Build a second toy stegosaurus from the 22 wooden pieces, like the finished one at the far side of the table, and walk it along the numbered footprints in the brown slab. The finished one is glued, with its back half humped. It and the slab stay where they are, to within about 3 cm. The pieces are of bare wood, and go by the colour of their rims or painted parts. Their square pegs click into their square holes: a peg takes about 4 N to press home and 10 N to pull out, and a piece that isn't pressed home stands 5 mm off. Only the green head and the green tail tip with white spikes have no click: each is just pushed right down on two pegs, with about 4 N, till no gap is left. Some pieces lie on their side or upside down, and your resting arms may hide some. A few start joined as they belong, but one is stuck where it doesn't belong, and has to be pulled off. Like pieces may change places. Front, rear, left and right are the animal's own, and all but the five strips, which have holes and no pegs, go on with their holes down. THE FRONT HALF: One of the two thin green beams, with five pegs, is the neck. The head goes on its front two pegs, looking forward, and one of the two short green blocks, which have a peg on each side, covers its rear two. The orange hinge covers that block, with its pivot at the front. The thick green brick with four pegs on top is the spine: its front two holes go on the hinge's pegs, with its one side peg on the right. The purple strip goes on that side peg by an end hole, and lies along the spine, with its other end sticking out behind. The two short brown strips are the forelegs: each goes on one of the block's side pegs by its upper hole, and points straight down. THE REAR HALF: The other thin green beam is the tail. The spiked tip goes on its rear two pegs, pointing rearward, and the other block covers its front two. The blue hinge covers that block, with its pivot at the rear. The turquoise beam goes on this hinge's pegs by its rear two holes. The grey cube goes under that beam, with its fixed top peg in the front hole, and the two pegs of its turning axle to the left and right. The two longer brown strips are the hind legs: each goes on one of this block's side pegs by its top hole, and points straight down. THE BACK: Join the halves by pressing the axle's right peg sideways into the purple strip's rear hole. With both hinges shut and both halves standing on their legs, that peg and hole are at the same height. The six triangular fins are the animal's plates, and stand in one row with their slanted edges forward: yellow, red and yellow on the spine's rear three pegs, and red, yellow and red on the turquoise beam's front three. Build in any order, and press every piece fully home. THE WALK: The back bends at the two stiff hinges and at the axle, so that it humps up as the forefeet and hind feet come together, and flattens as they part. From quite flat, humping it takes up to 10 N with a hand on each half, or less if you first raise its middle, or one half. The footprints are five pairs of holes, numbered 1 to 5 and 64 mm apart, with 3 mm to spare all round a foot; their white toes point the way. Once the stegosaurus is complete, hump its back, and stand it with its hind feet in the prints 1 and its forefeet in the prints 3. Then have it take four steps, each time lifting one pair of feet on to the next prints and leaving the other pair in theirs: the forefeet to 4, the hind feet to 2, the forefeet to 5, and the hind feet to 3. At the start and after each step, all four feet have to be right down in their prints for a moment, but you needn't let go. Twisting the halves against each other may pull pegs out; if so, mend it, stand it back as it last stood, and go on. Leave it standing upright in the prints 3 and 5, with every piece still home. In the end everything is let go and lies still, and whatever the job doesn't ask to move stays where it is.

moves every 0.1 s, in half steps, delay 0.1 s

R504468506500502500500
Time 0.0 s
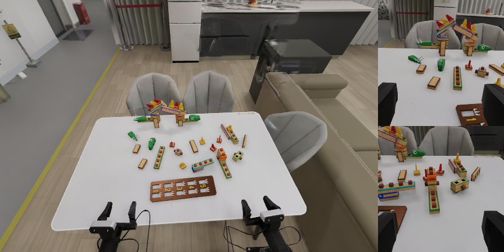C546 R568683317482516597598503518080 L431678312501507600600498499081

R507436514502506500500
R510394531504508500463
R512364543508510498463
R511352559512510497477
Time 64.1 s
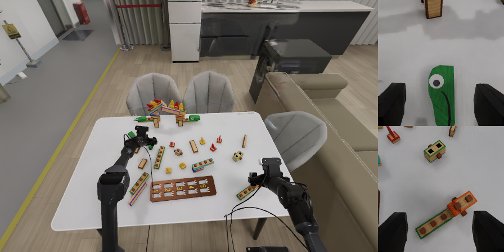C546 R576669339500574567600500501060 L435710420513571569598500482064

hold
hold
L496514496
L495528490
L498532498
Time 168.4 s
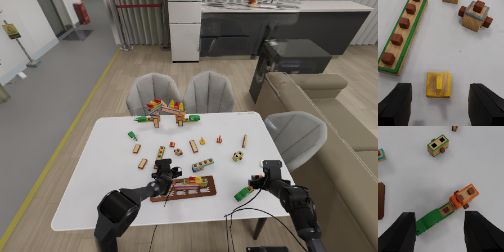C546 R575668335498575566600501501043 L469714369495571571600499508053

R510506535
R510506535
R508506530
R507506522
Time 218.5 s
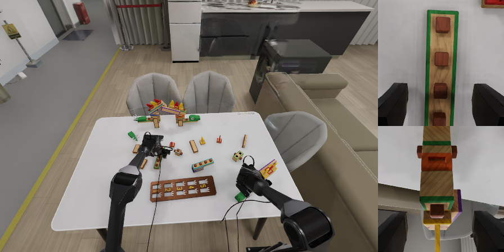C546 R587694350559572538445501584060 L453721395503597525599500488060

L500520508
L500512508
L500506508
L500506506
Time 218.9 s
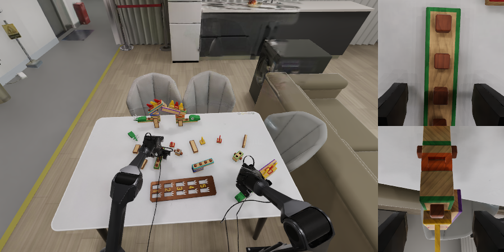C546 R587694350559572538445501584060 L453723396503597525599500488060

L500508506
L500506506
L500506506
L500506502
hold
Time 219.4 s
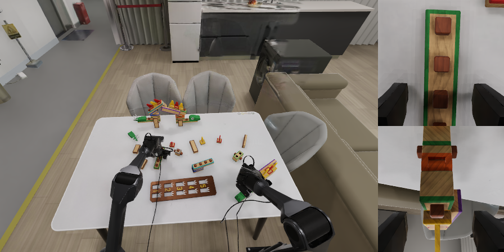C546 R587694350559572538445501584060 L453723396503597525599500487060

hold
hold
hold
hold
L500500500500500500460
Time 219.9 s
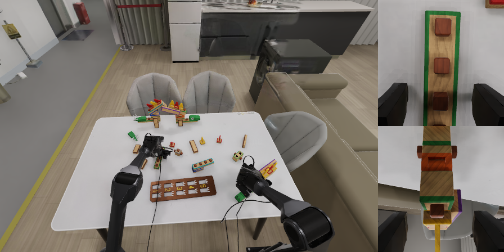C546 R587694350559572538445501584060 L453723397503597526599500487060

L500500500500500500460
L500490500500500500460
L500480500500500500471
L493462484498508500471
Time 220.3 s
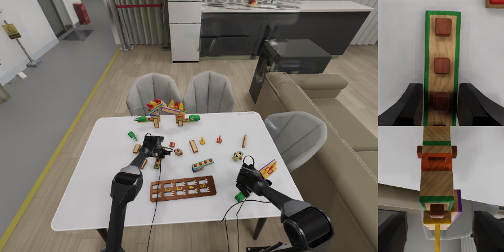C546 R587694350559572538445501584060 L453723397503597526599500487031

L488446469496518502471
L481444445494532504490
L476450427492538502490
L481470443494528500490
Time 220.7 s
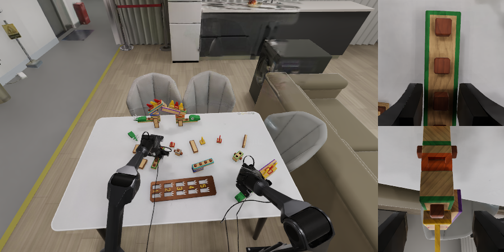C546 R587694350559572538445501584060 L451716390505597523596502472031

L483476441494528500490
L485478433494532500490
L489480441496528498490
L489480439496528498490
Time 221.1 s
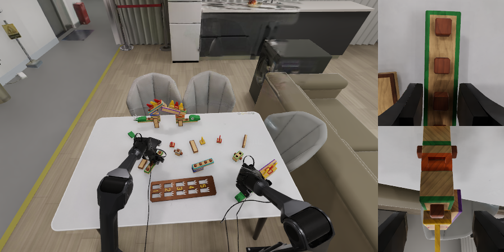C546 R587694350559572538445501584060 L447711380508598519589502455031

L487482431496530496490
L489486433496528498490
L490490429496528496490
L492492423496530496490
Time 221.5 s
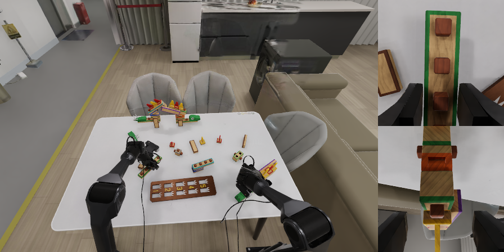C546 R587694350559572538445501584060 L445707369511598517580502441031

L494498426496528496490
L496502424496528496490
L496506418494530494490
L496508420494528494490
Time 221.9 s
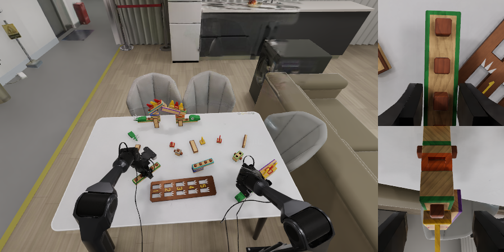C546 R587694350559572538445501584060 L443705357514598516568502427031

L498514416494528494490
L500520414494528494490
L502526412492528494490
L505532410492528494490
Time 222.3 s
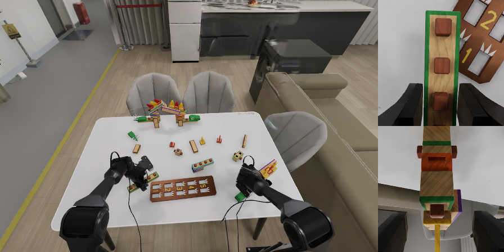C546 R587694350559572538445501584060 L441704343517598514554503416031

L507538410492528492490
L506540412492526492490
L508548414492524492490
L510552416490522492490
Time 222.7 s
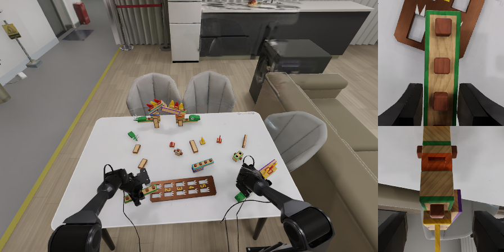C546 R587694350559572538445501584060 L440707330520597513539505408031

L511546438488514491490
L511548448488510491490
L510550454488506491490
L512546461486504493490
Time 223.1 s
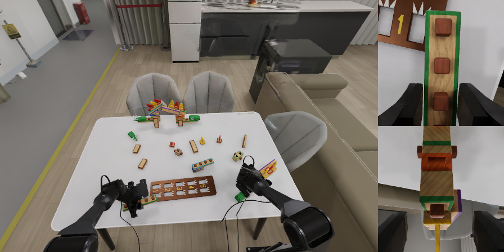C546 R587694350559572538445501584060 L440712322522597513530506405031

L512546469486500493490
L511546473486498493490
L511544475484498493490
L511544477482498493490
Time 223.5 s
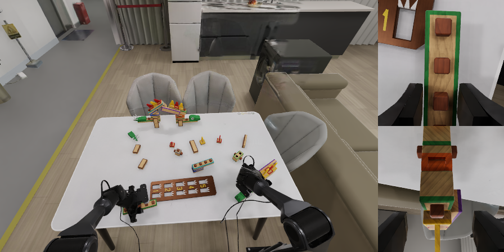C546 R587694350559572538445501584060 L440715320522597514528508404031

L511544479482496491490
L509546478482494491490
L509540478480494493490
L509540478480494493490
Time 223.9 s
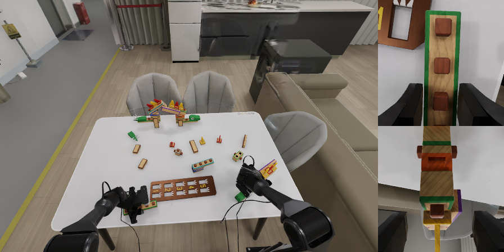C546 R587694350559572538445501584060 L440718321522596515527509404031

L509542476480494493490
L509540476480494493490
L511536477480496493490
L511530477482496491490
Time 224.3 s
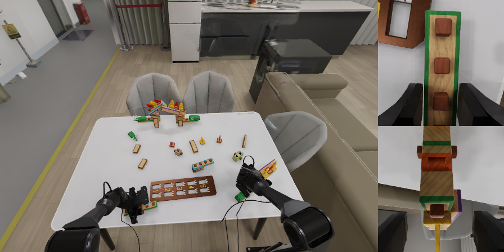C546 R587694350559572538445501584060 L440720321521597515528508404031

L511528475482496491490
L511528475480494493490
L511528475480494493490
L509522478484494493490
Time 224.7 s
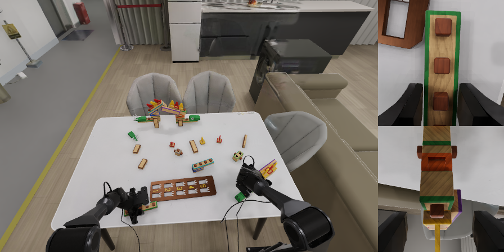C546 R587694350559572538445501584060 L440722320522597512529505404031

L507514484488496495490
L505506488492498498490
L502502492
L502502494
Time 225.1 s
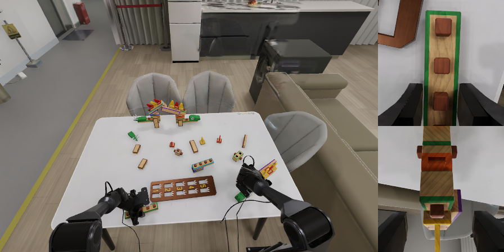C546 R587694350559572538445501584060 L441723319524597509531502405031

L502502494
L502500496
L500500496
hold
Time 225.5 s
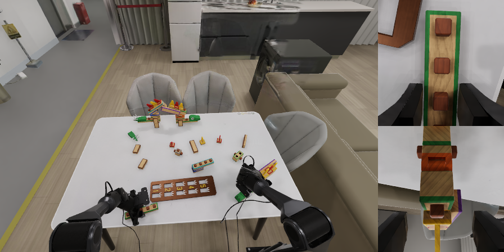C546 R587694350559572538445501584060 L441723318524597508532500405031

hold
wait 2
L500500500500502500531
L500500500500500500531
L498492500500500500525
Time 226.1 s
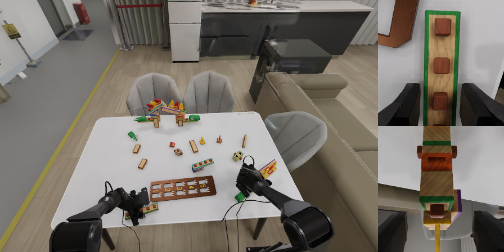C546 R587694350559572538445501584060 L441724318524597507531499405055

L494482504502498500506
L492468504
L488454505504496500500
L481434521504490504500
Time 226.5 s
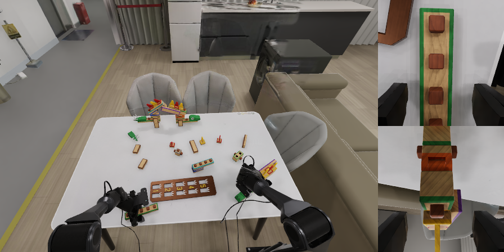C546 R587694350559572538445501584060 L440721317524597506530498404061

L474420535504484506500
L463418562503472512500
L456422580503462516500
L456436588505456516507
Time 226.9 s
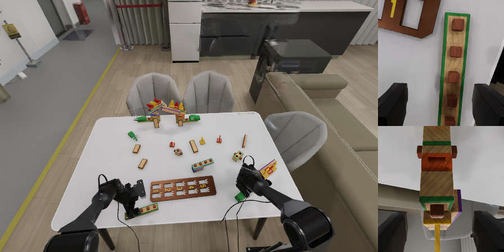C546 R587694350559572538445501584060 L435708325518598508539501408061

L458452584505456516507
L469468567505464512500
L471470569509466512500
L470468577513464513500
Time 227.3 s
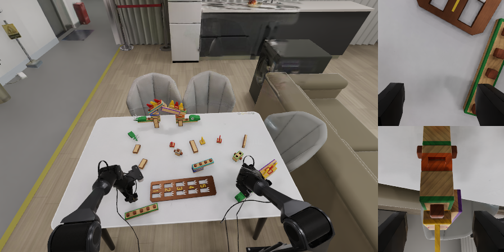C546 R587694350559572538445501584060 L429703335507599510557504418067

L474470569513470511500
L474468573517468513500
L472466581519466513500
L478468571519470511500
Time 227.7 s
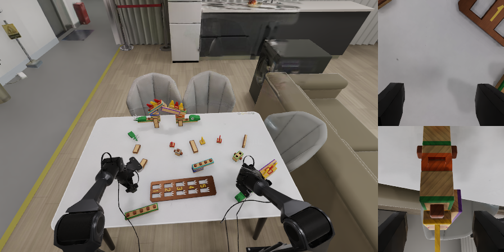C546 R587694350559572538445501584060 L424701345498599513570510430067

L476466577523468511500
L474464585525466511500
L480464571524472509500
L478462577527470511500
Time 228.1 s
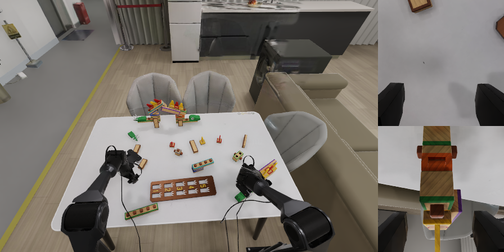C546 R587694350559572538445501584060 L420700355490598516581517444067

L476458585531468512500
L480458573530474510500
L480456579534472510500
L479452591538470510500
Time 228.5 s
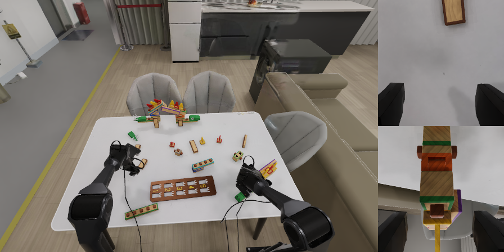C546 R587694350559572538445501584060 L417700363482597519588524459067

L477448605544464510500
L476444611548464510500
L478440611552464509500
L480436611554466509500
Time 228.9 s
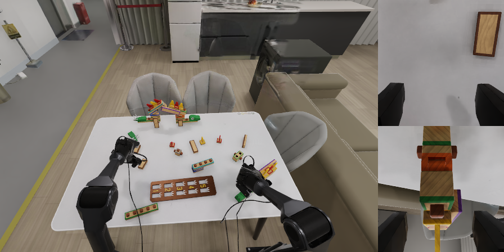C546 R587694350559572538445501584060 L414700375472593525593533482067

L484434611558466507500
L486430611558468507500
L488428610560470505500
L491424608562472503500
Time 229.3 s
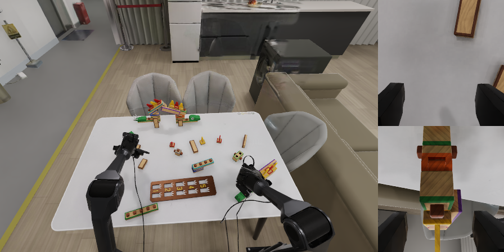C546 R587694350559572538445501584060 L411702388462586533593537509067

L495422606564476503500
L497418606566478501500
L501416604566480499500
L503412602568480499500
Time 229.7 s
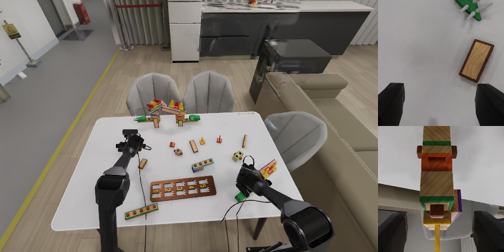C546 R587694350559572538445501584060 L409704401455578542588533534067

L507410600568482497500
L511410599568486497500
L515410599570488496500
L517410597570490494500
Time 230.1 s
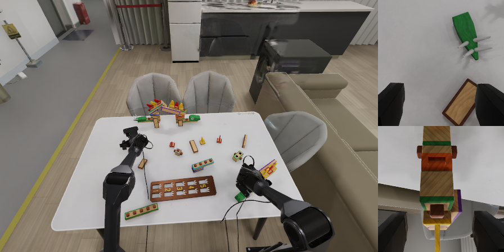C546 R587694350559572538445501584060 L409707412449569552582521554067

L517412591566496493500
L518410581560500495500
L517400565548504498500
L515398557542506500500
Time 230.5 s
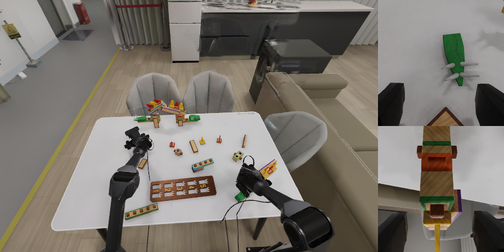C546 R587694350559572538445501584060 L410713421447560560577505564067

L513396553538508502500
L511396551536508502500
L512394547534510504500
L510390543532510504500
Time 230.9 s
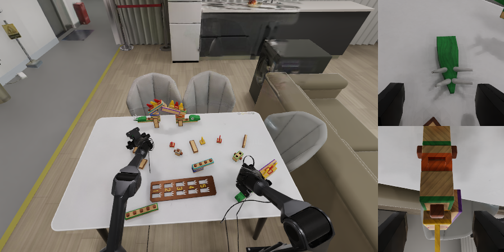C546 R587694350559572538445501584060 L410716425447558562576499565067

L508388540530510506500
L506388540530510506500
L506388540528510505500
L508386538528510505500
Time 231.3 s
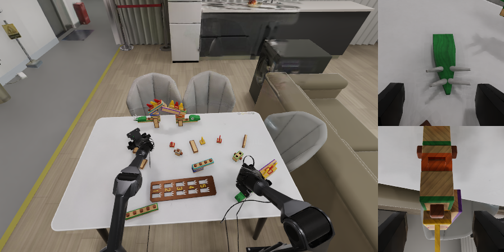C546 R587694350559572538445501584060 L410719426447557563576497565067

L508380536528510507500
L506378532526510507500
L506374530526510507500
L506374530526510507500
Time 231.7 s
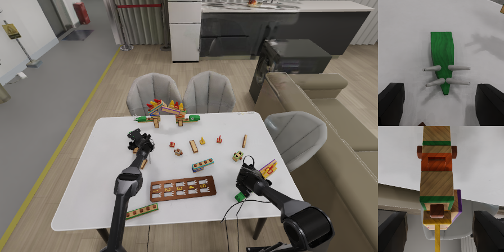C546 R587694350559572538445501584060 L410720427447557563576497565067

L506372530526510507500
L506372530526510507500
L507382526524510505500
L505404518520506503500
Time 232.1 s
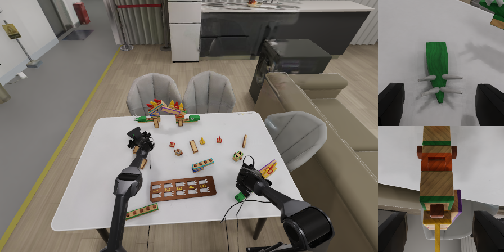C546 R587694350559572538445501584060 L411712430449552568578495562067

L501440510512504501500
L500474502
hold
L498504498
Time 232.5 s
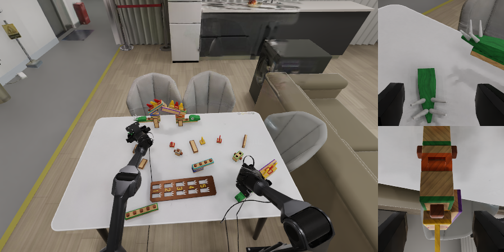C546 R587694350559572538445501584060 L411704432449547572579492561067

L500506498
L500506498
L500504498
L500504498
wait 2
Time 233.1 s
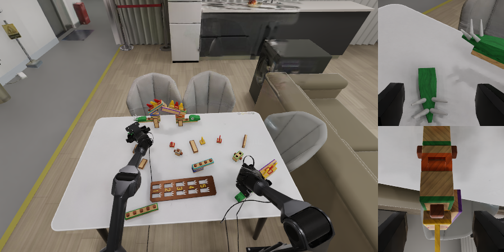C546 R587694350559572538445501584060 L411704431450548572579492561067

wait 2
L496516498
L492532496
L486546493500498502500
L484550491
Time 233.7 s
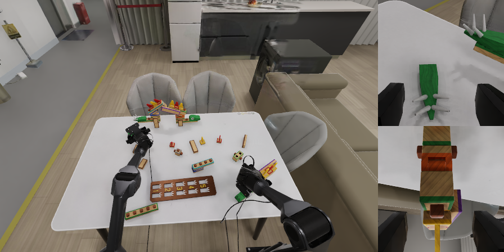C546 R587694350559572538445501584060 L410708431450548572579492561067

L486546499
L486544509
L488532509
L488524509
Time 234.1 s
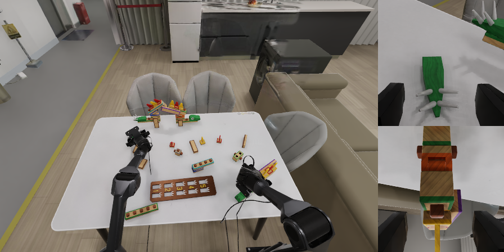C546 R587694350559572538445501584060 L409714431450548572579491561067

L490520509
L489518511
L490520509
L492516506
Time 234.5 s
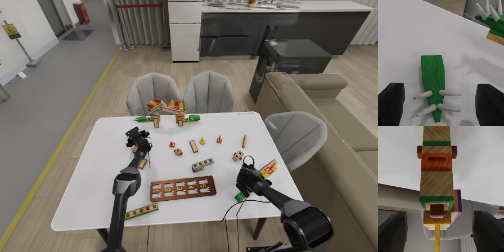C546 R587694350559572538445501584060 L408716433450547572579491561067

L492516504
L492516506
L490516507
L490514505
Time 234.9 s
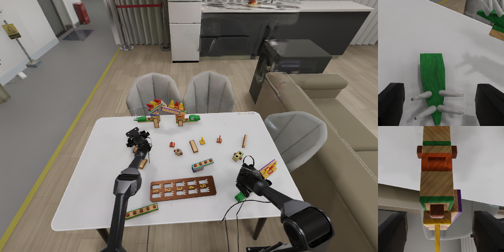C546 R587694350559572538445501584060 L407718434450547573579491560067

L492508502
L494504498
L494502498
L494502498
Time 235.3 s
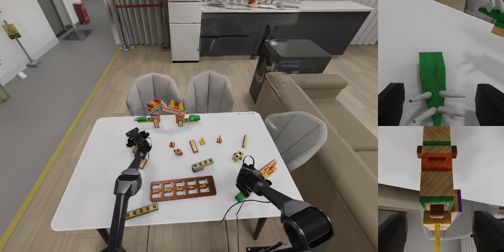C546 R587694350559572538445501584060 L407719435450548572580492560067

L494502498
L496502498
L498502498
L496502498
hold
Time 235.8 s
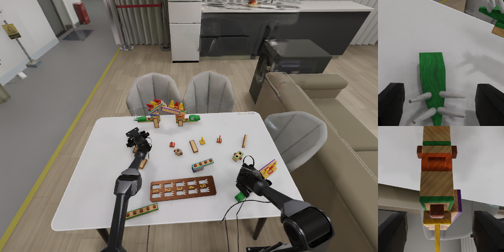C546 R587694350559572538445501584060 L406719435450547572579492561067

hold
hold
hold
L500500500500500500460
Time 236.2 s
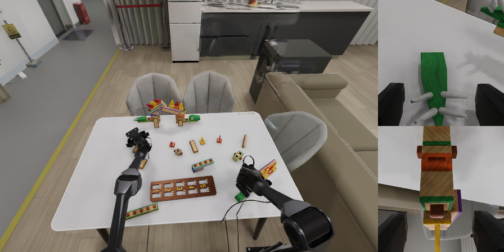C546 R587694350559572538445501584060 L406720435449547572579492561067

L500500500500500500460
L496498492500500500460
L493498484500500500460
L491498476500500500460
